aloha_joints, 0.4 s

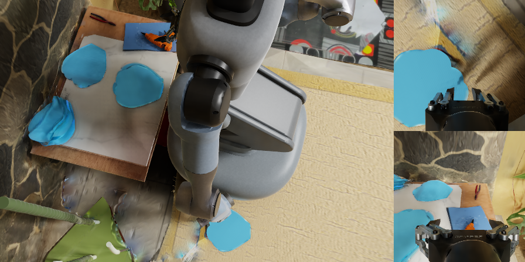R joints -111 80 30 123 7 -14 -2, 300 -199 467, 81 13 -57, 14 -99 -3, 103. L joints 69 -61 57 -34 -142 -9 4, -127 356 20, -2 1 -100, 81 -58 -2, 39. Camera -81 477 1690, 9 -26 -96, -95 -31 0
[1.213, -1.056, 0.990, -0.599, -2.478, -0.160, 0.074, 0.38, -1.941, 1.391, 0.522, 2.143, 0.129, -0.251, -0.034, 1.00]

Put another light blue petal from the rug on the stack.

[1.222, -1.048, 0.918, -0.588, -2.574, -0.111, 0.069, 0.39, -1.941, 1.391, 0.522, 2.143, 0.129, -0.251, -0.034, 1.00]
